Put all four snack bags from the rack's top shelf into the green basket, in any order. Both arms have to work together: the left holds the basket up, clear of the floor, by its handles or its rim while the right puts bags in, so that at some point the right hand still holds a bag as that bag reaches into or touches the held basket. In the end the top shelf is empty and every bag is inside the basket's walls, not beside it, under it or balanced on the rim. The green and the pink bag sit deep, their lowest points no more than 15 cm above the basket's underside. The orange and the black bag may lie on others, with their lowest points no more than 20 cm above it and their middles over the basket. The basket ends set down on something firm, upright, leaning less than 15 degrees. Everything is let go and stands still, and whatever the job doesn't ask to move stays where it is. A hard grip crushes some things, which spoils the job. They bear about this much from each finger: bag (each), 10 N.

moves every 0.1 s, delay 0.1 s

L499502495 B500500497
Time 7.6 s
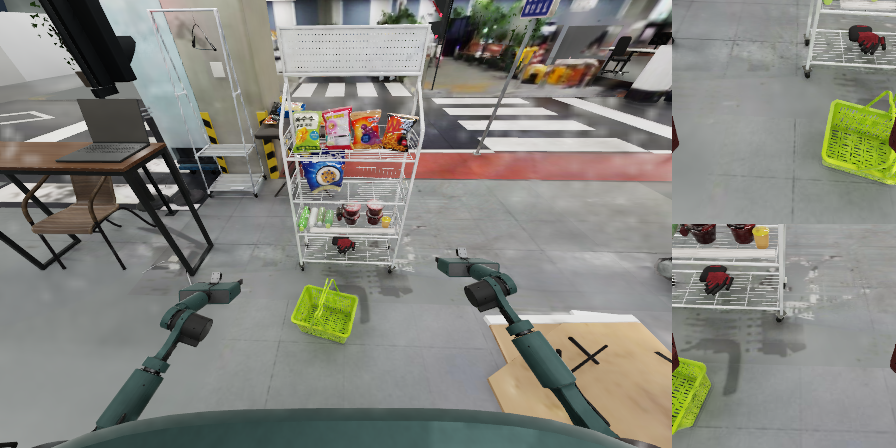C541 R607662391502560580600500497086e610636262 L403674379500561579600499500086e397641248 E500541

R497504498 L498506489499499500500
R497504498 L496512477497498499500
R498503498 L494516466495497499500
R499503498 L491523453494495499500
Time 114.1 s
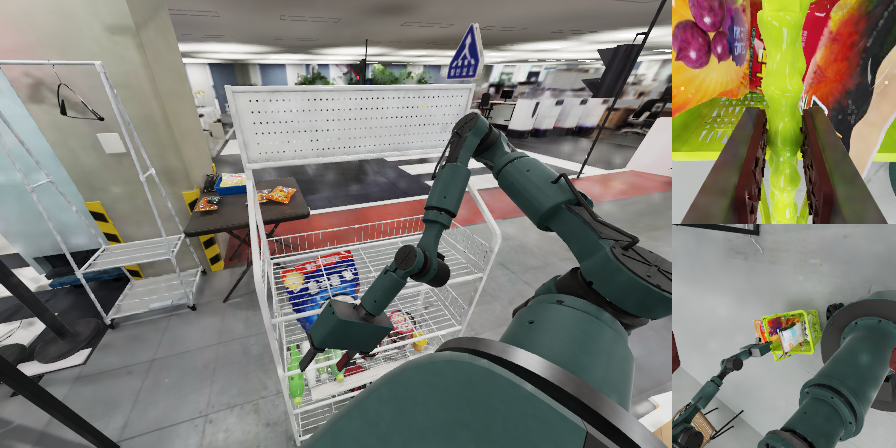C531 R490625312444580479575560528086e571524371 L392782167501600500578499563013e421643155 E461532

L500500500500500500540
L500500501500500500534
L500500500500500500516
hold
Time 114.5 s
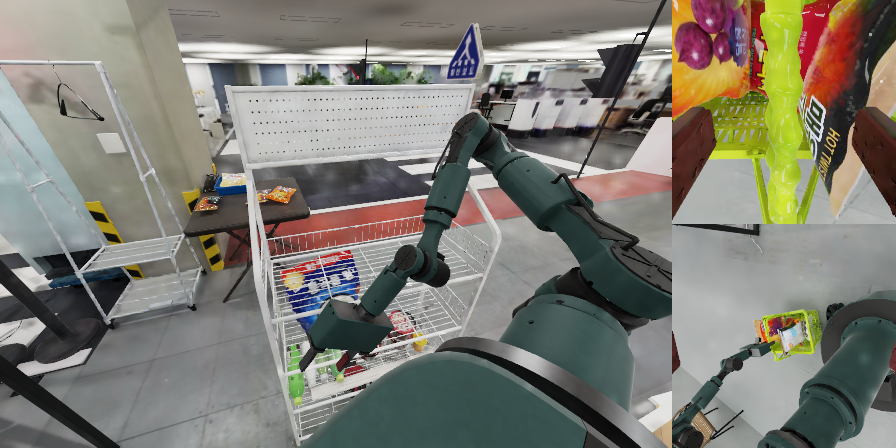C531 R490625312444580479575560528086e571524371 L392782167501600500578499563056e422643154 E461532

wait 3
L500494501
L500489500
L502476498
L502465498
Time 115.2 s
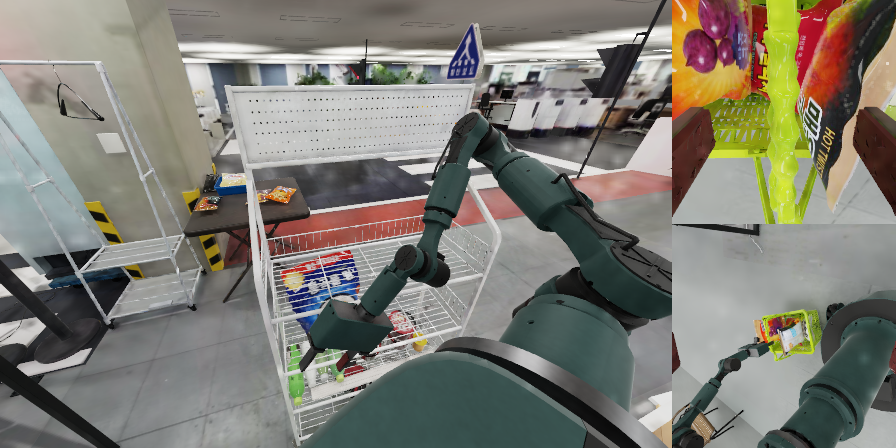C531 R490625312444580479575560528086e571524371 L391778168501600500578499562056e425642151 E461532

L503453496
L503444496
L503450496
L503459496
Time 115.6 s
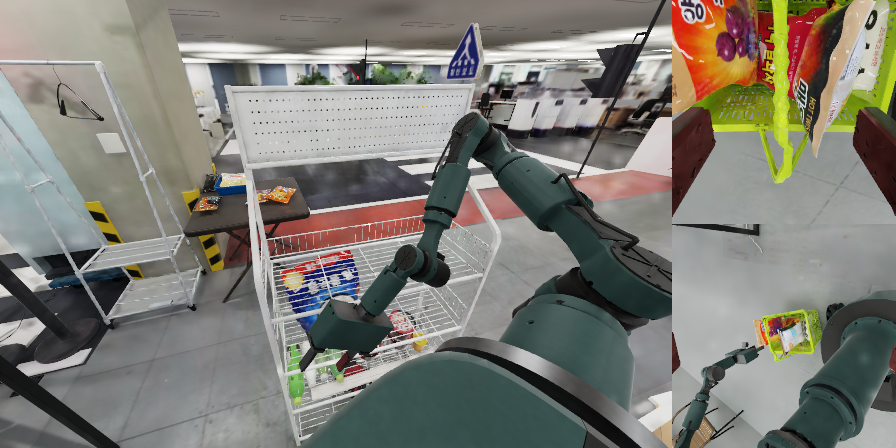C531 R490625312444580479575560528086e571524371 L391755168501600500578499562056e436635137 E461532

L502472497
L502483497
L501493499
hold
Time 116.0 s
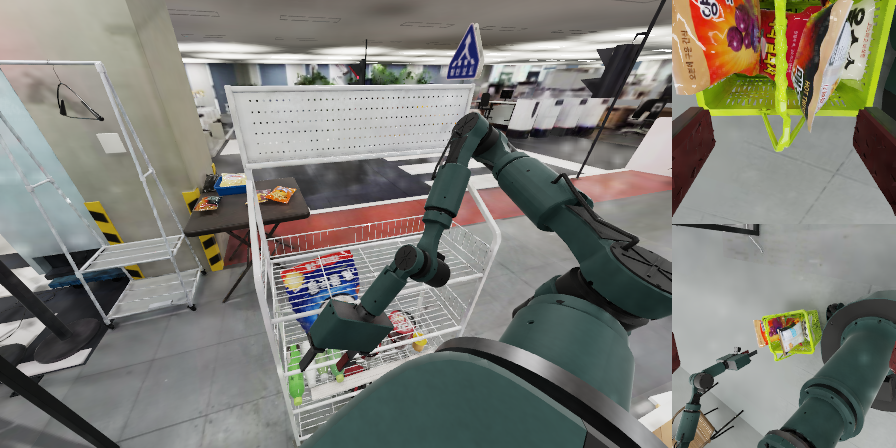C531 R490625312444580479575560528086e571524371 L392747168501600500578499562056e440632133 E461532

hold
hold
hold
hold
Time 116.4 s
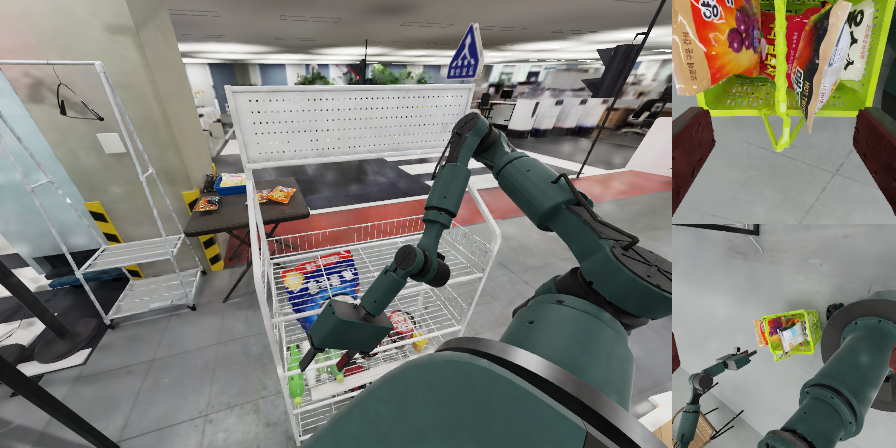C531 R490625312444580479575560528086e571524371 L392747168501600500578499562056e440632133 E461532

hold
hold
hold
hold
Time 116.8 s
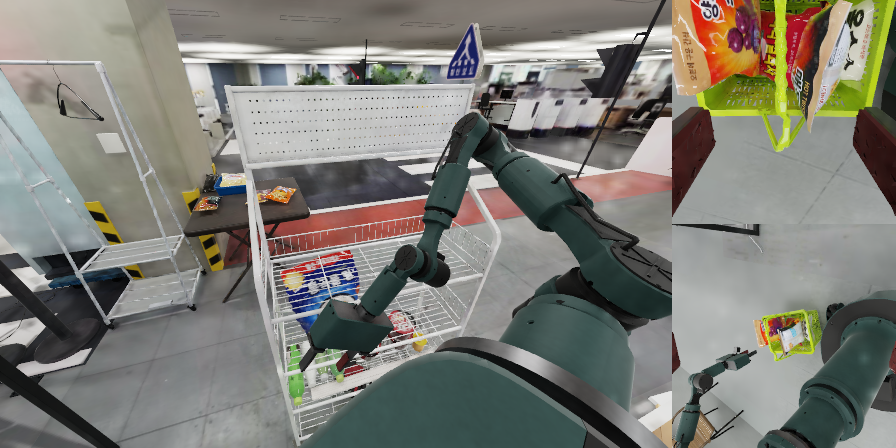C531 R490625312444580479575560528086e571524371 L392747168501600500578499562056e440632133 E461532

hold
hold
hold
hold
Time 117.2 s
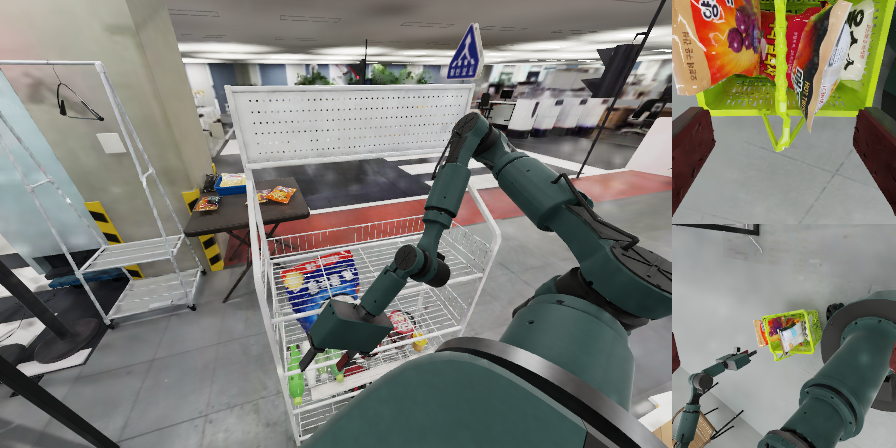C531 R490625312444580479575560528086e571524371 L392747168501600500578499562056e440632133 E461532

done
